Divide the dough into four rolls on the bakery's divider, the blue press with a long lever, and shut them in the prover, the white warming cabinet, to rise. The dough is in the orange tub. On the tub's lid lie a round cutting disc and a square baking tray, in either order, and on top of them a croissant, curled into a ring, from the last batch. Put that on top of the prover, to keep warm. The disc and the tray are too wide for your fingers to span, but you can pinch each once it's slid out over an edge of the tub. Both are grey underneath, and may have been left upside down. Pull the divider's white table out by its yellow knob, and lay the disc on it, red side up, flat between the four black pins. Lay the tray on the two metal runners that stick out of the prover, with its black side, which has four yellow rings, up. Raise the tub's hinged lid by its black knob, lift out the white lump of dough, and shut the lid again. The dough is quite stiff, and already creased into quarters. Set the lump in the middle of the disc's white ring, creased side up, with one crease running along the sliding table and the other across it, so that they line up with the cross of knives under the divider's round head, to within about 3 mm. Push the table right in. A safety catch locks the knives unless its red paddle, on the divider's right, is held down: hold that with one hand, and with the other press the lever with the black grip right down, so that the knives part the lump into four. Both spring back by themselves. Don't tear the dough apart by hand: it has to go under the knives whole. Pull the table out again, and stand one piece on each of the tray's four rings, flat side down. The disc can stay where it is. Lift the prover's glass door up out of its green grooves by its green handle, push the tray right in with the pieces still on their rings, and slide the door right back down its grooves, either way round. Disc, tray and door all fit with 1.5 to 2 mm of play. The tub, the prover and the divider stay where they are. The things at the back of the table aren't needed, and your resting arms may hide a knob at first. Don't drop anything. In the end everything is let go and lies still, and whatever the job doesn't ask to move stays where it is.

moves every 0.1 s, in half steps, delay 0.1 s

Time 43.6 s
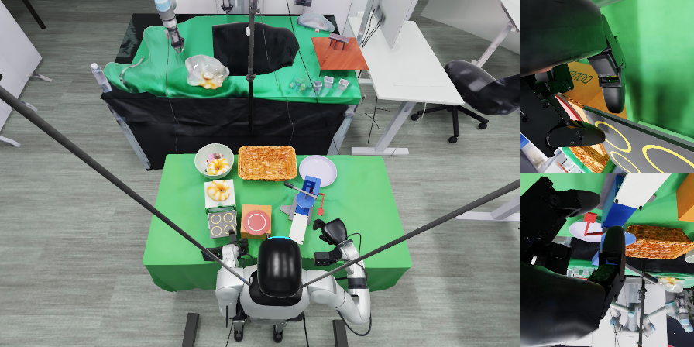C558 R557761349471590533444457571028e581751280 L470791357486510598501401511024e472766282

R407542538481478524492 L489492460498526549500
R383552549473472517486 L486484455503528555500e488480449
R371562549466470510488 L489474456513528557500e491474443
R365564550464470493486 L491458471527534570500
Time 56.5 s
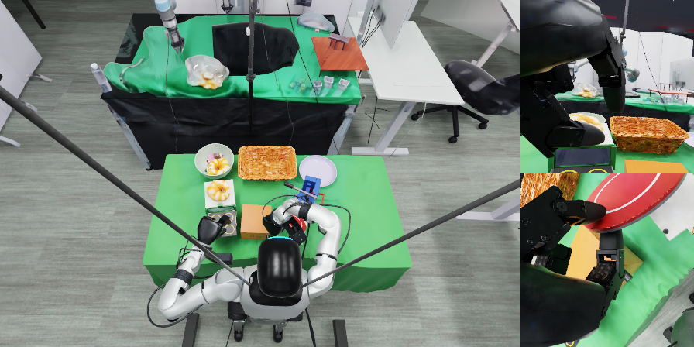C558 R530770362555568548449573454006e558716341 L469753352543576549449565444025e433731281

R549490518501538502498
R526492513504518500498
R512494509504508500498e510508497
R504494507e504508500
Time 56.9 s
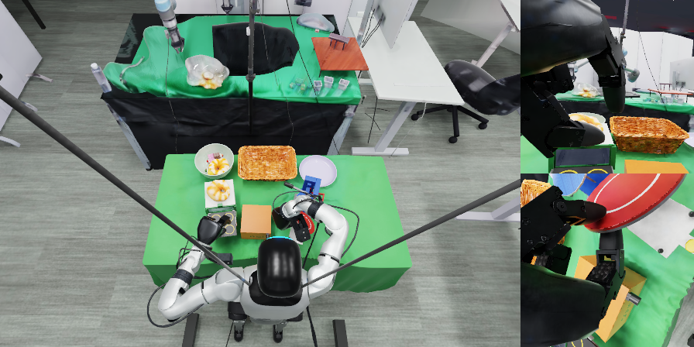C558 R538770364563570534440572465006e564716339 L469753352543576549449565444025e433731281

R502492508
R504488511506502499498
R504490511
R503492510
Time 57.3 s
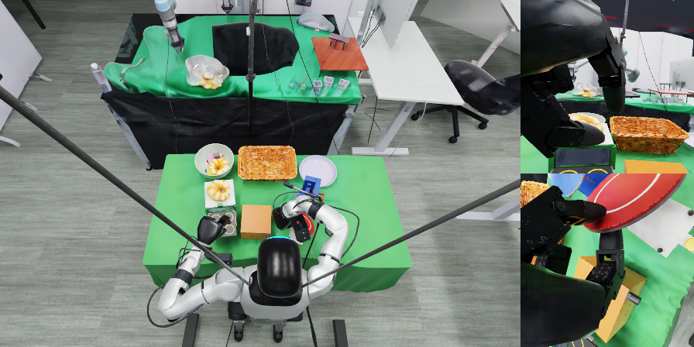C558 R538770364563570533439571465006e564717339 L469753352543576549449565444025e433731281

R501494506
R501496502
hold
hold
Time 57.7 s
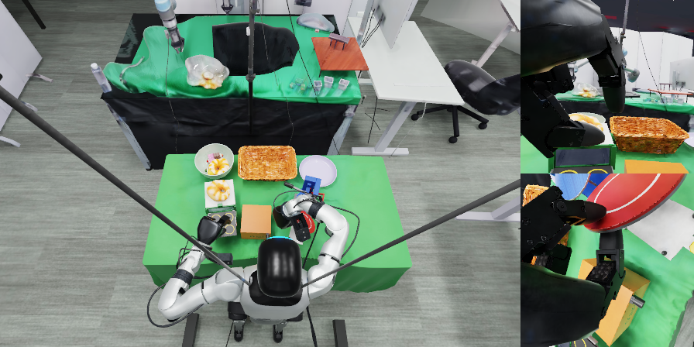C558 R539769365564569534439572467006e564717339 L469753352543576549449565444025e433731281

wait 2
R498504501497496502498
R499510503493492504498
R499512503491490505498
R501514502490492506498
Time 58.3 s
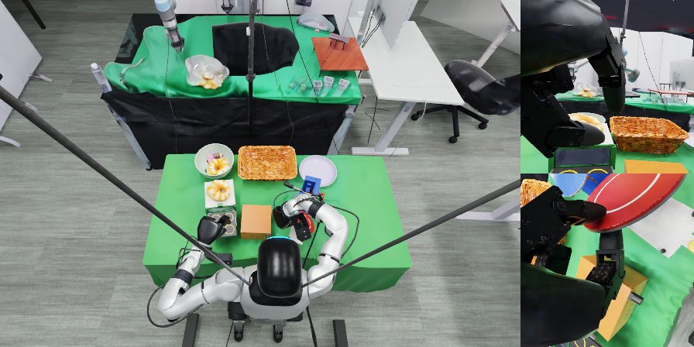C558 R538770365561571534439570464006e564717339 L469753352543576549449565444025e433731281

R502512499493496504498
R502508499
R501506497
R501506497
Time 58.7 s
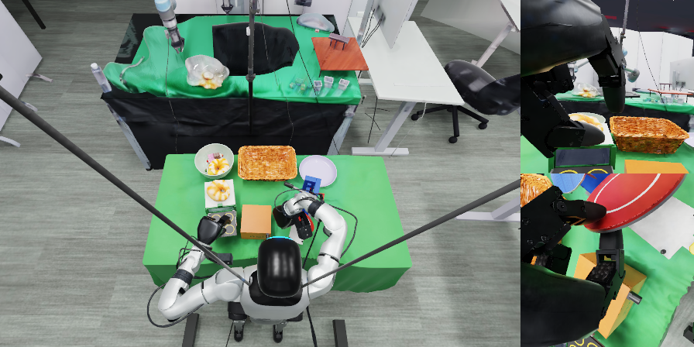C558 R538771366559573534438568460006e563718339 L469753352543576549449565444025e433731281

R501506497
R501504497
hold
hold
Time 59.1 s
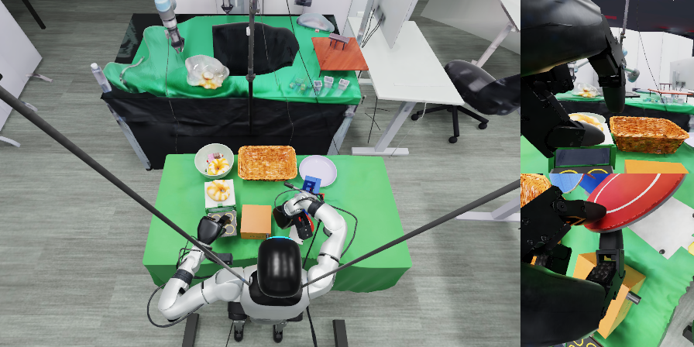C558 R539771365559573534438568460006e563718339 L469753352543576549449565444025e433731281

hold
R501508497
R501514497
R502518499
R500520500
R498514501499498498514
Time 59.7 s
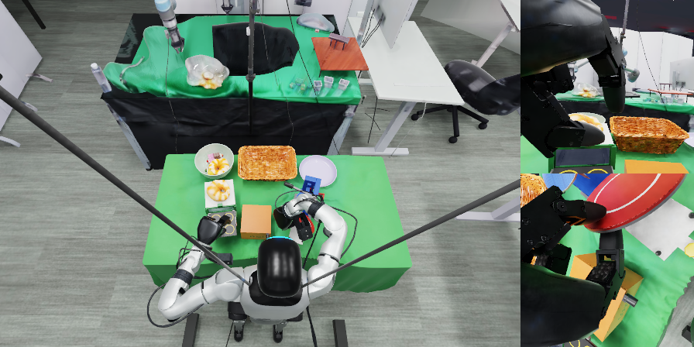C558 R539774365559574533438567460006e563719339 L469753352543576549449565444025e433731281

R498506501499500498511
R501500502499500498507
R503500501500500500505
R496508497500498500506
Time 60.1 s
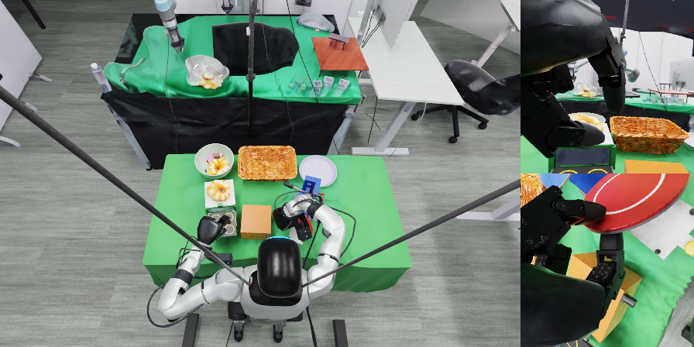C558 R539775365559574533438567460007e562720339 L469753352543576549449565444025e433731281

R490518494500498500506
R486528492500500500507
R483532489502500499506
R483534491502500499508
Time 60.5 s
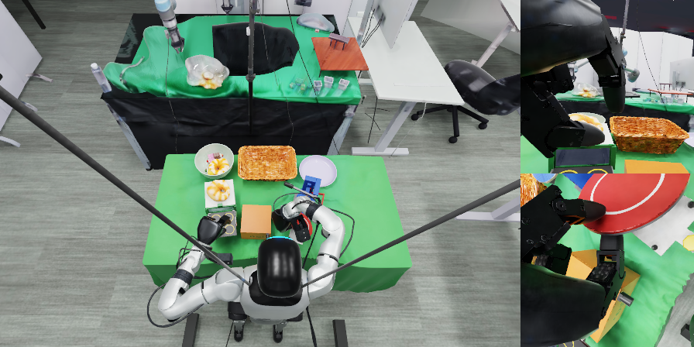C558 R537779364559574533438567459010e562723339 L469753352543576549449565444025e433731281

R484534493502498499508
R488536495500498500510
R491536496500500500509
R495532498500500500510
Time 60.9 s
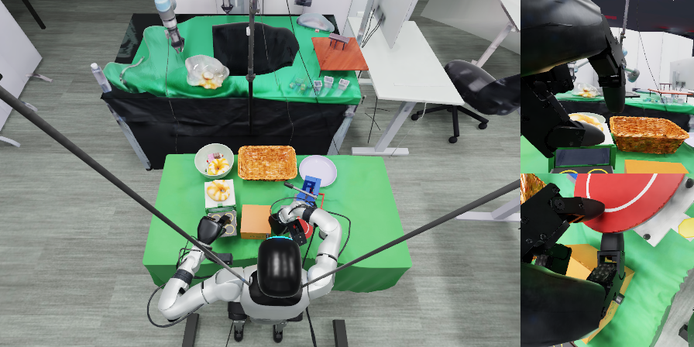C558 R534784362558574533438567459014e560726340 L469753352543576549449565444025e433731281

R497528499502500499509
R497524499502500499510
R499522498499500498509
R500514500499500498507
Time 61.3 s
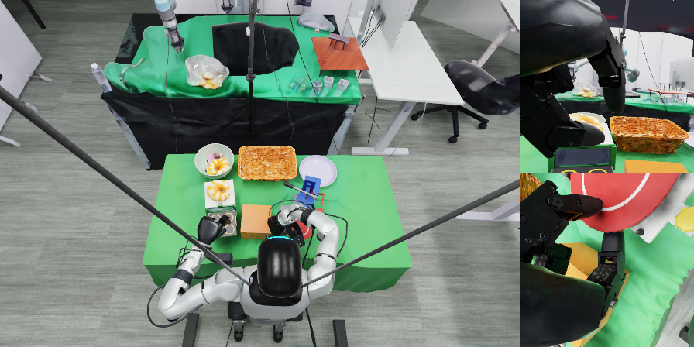C558 R533789362558574534438567459019e559729340 L469753352543576549449565444025e433731281

R502508499500500500506
R501504497500500500513
R501502497499500498513
R502500499499500498510
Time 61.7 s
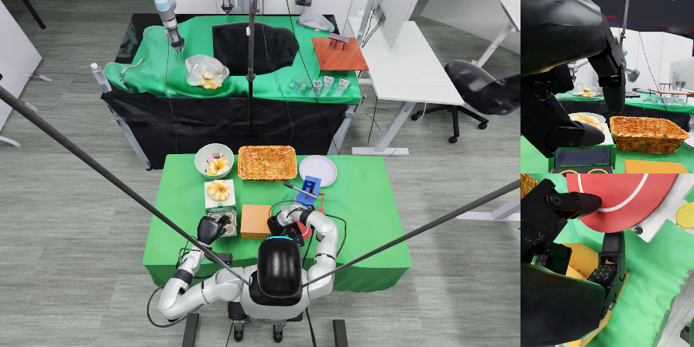C558 R533790362559574533438567460026e558730340 L469753352543576549449565444025e433731281

R502502499499500498508
R497500499500500500506
R497500499500500500506
R500500500500500500505
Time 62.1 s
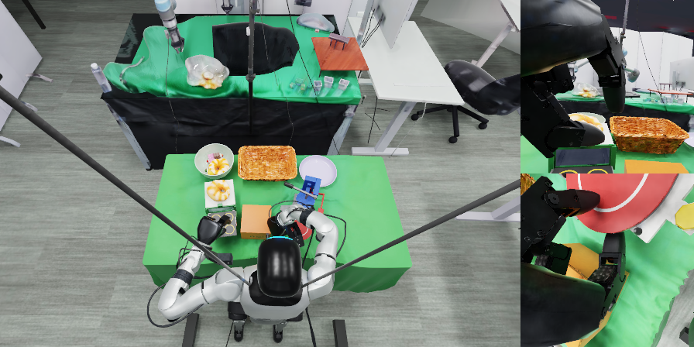C558 R533790362559574533438567459029e558730340 L469753352543576549449565444025e433731281

R500500500500500500505
R486498492500500500505
R473494485501500502505
R466486476502480499500
R465478469503460498500
R455484461515432494505
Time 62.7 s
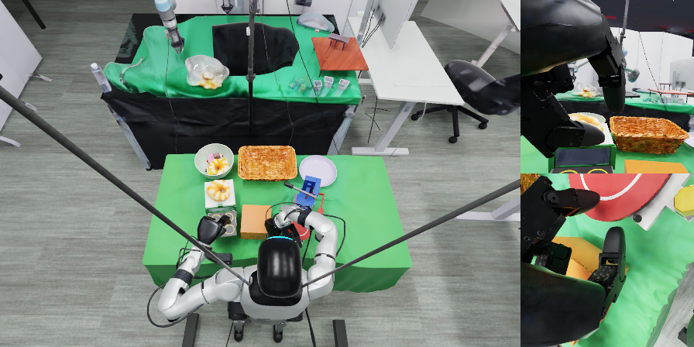C558 R530789360558573537441568457029e557730340 L469753352543576549449565444025e433731281

R448496456527414494505
R436508451539408501505
R429514450547410510505
R429514462550430520505
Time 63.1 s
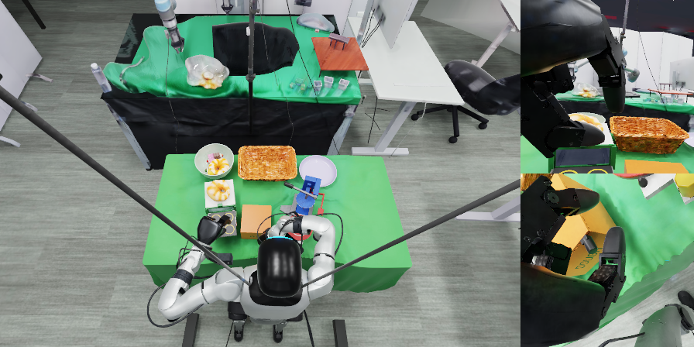C558 R520789352532564570467577445030e555731340 L469753352543576549449565444025e433731281

R432510476550446527505
R446508489538468527505
R458506494529480523505
R476504497515490515500
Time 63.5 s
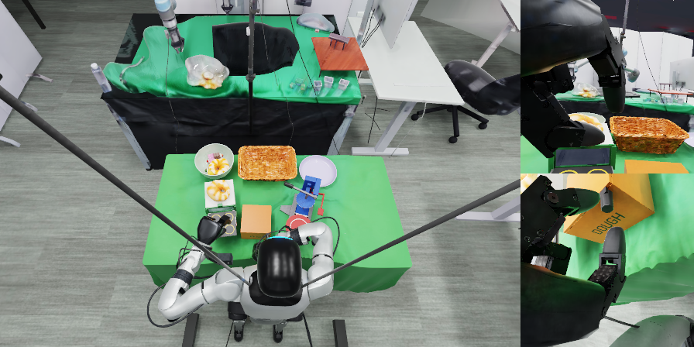C558 R509791348500544590471586458030e554737338 L469753352543576549449565444025e433731281

R487500498508494510500
R494500497
R497500495
R499502494
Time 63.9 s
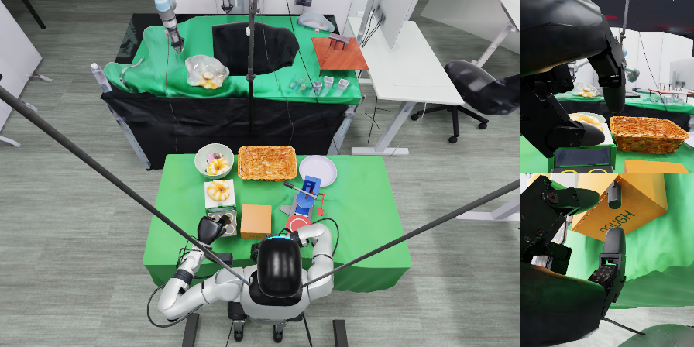C558 R508791348497540591469587461031e554738338 L469753352543576549449565444025e433731281

R499500494
hold
hold
hold
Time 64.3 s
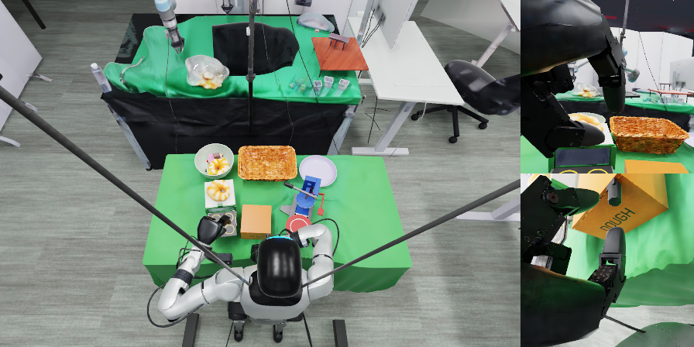C558 R508791347496541591468586460031e554738338 L469753352543576549449565444025e433731281

hold
R504504516501502497500
R507506533
R510508543
R511506544
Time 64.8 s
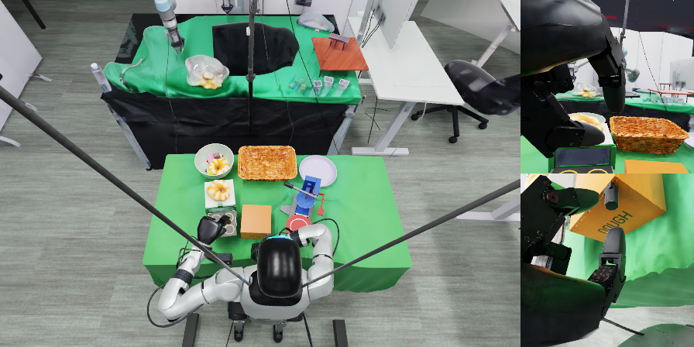C558 R508792350496541591469586460031e554738338 L469753352543576549449565444025e433731281

R509500536503500501496
R509494532503498501500
R504462523498490508500e512448514
R500434521493484513500e524426514
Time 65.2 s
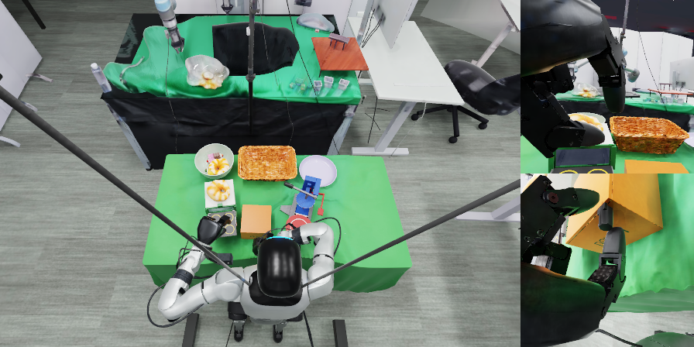C558 R510792355495541591468586460031e556735338 L469753352543576549449565444025e433731281

R500416521487478518500
R499416519482476521500
R498414533484474525500
R497416543486474528500
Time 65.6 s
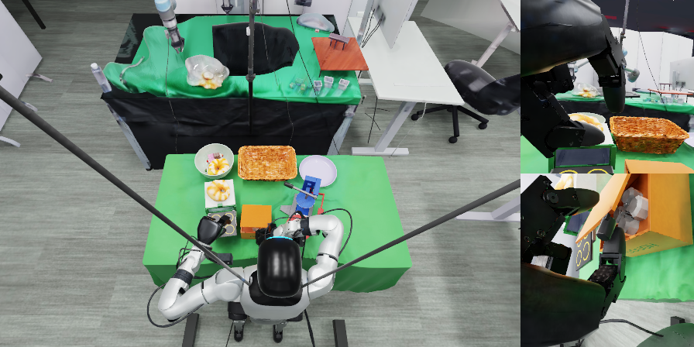C558 R510776360476547585464577447031e563721339 L469753352543576549449565444025e433731281

R496422559491476533500
R495422569493480536500
R497428582495486537500e501478497
R501432589497492536500e489486504
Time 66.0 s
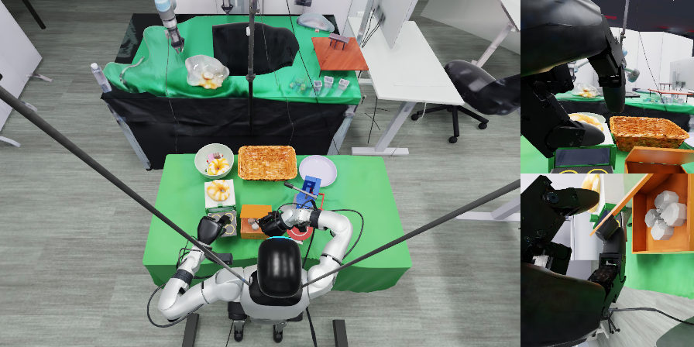C558 R510767367457548576460565436031e567717337 L469753352543576549449565444025e433731281

R504444589498500533500
R507456583495506532500
R510464579495512528500
R510466577497516527500
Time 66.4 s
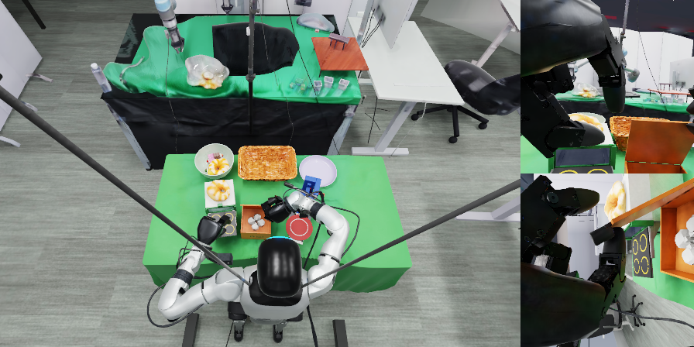C558 R510760380446542573451555432031e564717339 L469753352543576549449565444025e433731281

R509472566497518520500
R507476558498518517500
R506478544498516513500
R507482537499514510500
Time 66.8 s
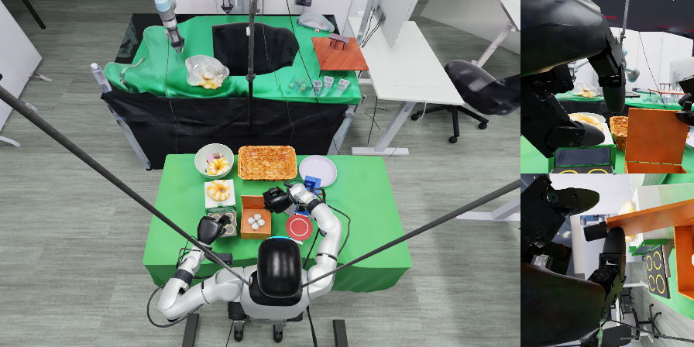C558 R510758389447539575441547434031e559721341 L469753352543576549449565444025e433731281

R508484530499512507500
R506484527499510507500
R506484524499510507500
R506486524499510507500
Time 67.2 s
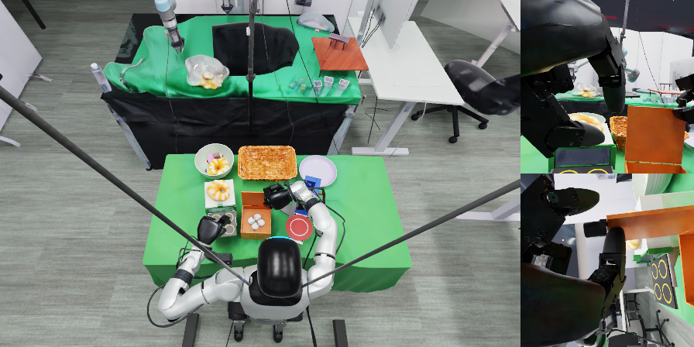C558 R511758392449539577438545436031e555723341 L469753352543576549449565444025e433731281

R505486518500508504500
R503486514502506503500
R503486510
R503486510
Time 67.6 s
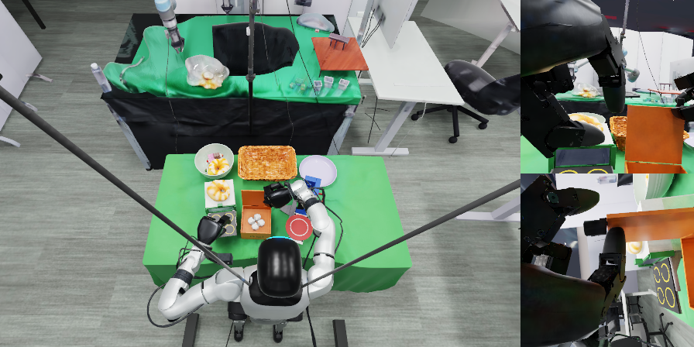C558 R511758394450539577436543437031e554724341 L469753352543576549449565444025e433731281

R503486510
R503486510
R500488509
R498490505
R499492503
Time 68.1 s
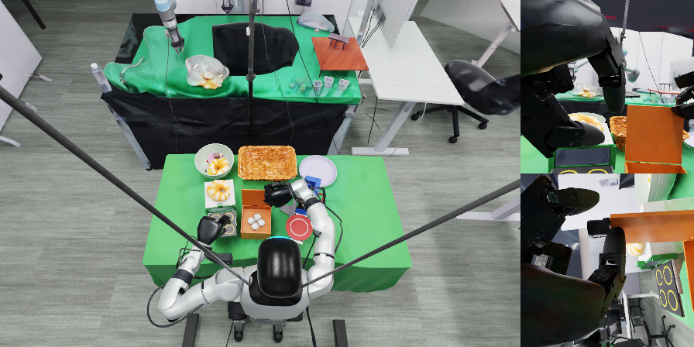C558 R511757395451539578434543438031e554723341 L469753352543576549449565444025e433731281

R500496500
hold
hold
hold
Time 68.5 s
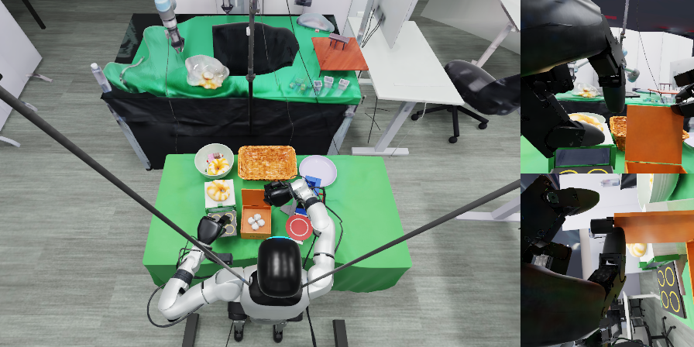C558 R511756395451538579434543438031e554723341 L469753352543576549449565444025e433731282

R501498497502500499504 L510510506497504502500
R502496495 L519522510493506504500
R500492488504500500505 L539546522485510506520
R501490486504500500500 L552566528478514510520
R504472475 L566580537471518518535
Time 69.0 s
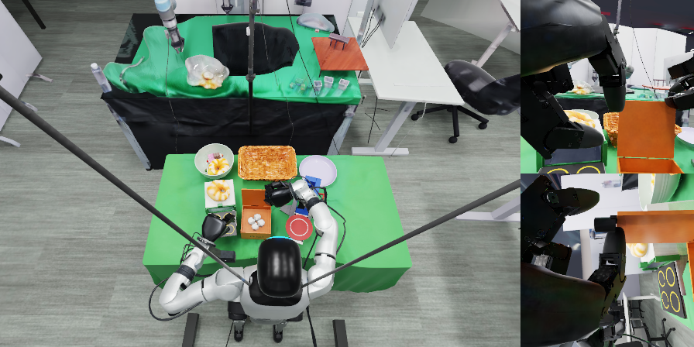C558 R512755394452536580434544440031e558721341 L475757356544579543444562445033e433736289

R507454471 L571594536464518527530
R517458468487506510500 L577600540458520539535
R519472469473516522500 L580604540455520550528
R535492472453530535500 L573596537457516558521
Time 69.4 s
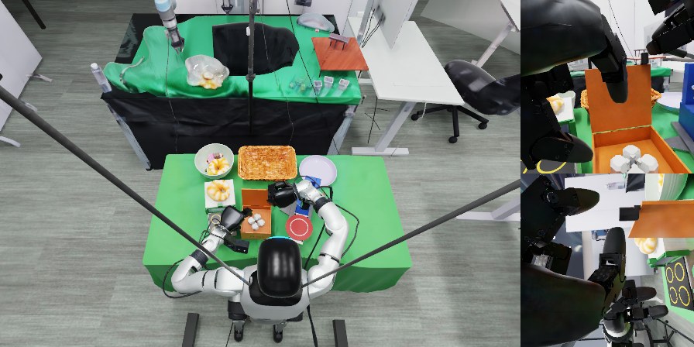C558 R516748390454537581431542441031e565716338 L488769364535591523429542443059e438744304

R544504471439540543500 L563588531462514563514
R552514471432546547500 L542566522473510554510
R557514471430546548500 L525546516482506542507
R565516469430548548500 L508524510493502524506
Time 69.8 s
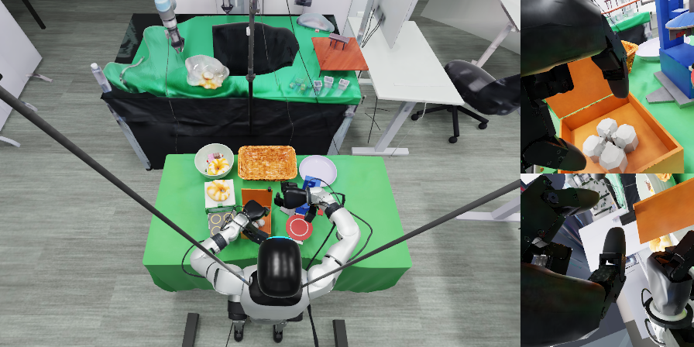C558 R526749386465554576411505455031e574717333 L500783369506600500416505446070e449749321

R573518466431550545500 L504506507500500512505
R585522460432554542500 L501496506502500503505
R594524455434556541500 L507490508504500500505
R603524447439556538500 L508488507504502500505
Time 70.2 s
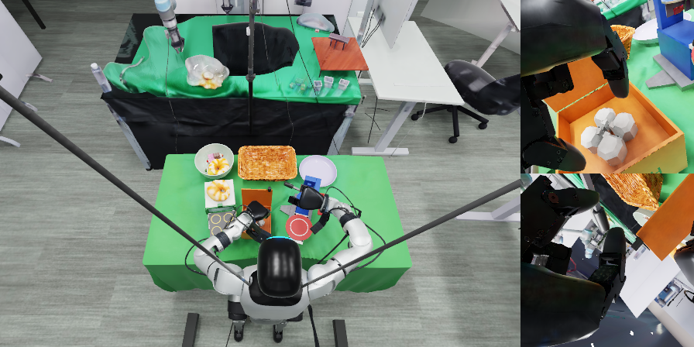C558 R542753381474575561404471494031e583719323 L500786369498600497416496445071e451749323

R607524445444556536500 L507488508504502500505
R608526442449556533500 L505490504503502498505
R607526441453558531500 L504494503502502499505
R597522444462554530500 L504496503502502499505
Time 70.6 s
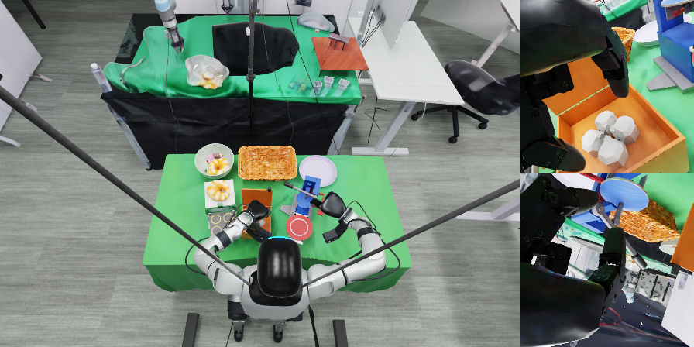C558 R564757371478587544418459540031e590717311 L501785369498600498416497446072e451749324

R587520447466550530500 L501496502502500499505
R564518458477538524500
R550512470483530519500
R527510483490516510500
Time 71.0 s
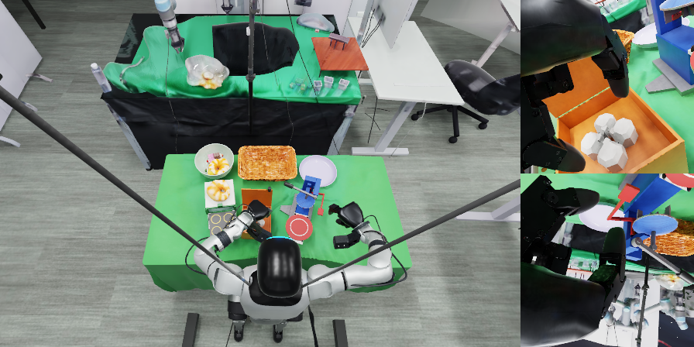C558 R577760363476590535439458567031e592714304 L501784369498600499416498446072e451749324

R515506490494508506500
R507508492
R504508491
R505508493
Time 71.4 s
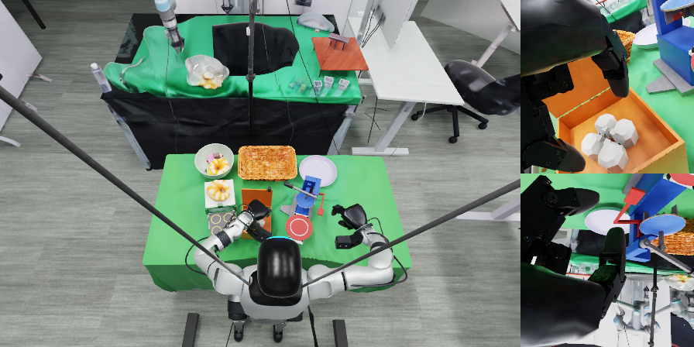C558 R579760363474590535444457570031e592714303 L501784370498600499416498446072e451749324

R505508493
R504506495
R503502496
hold
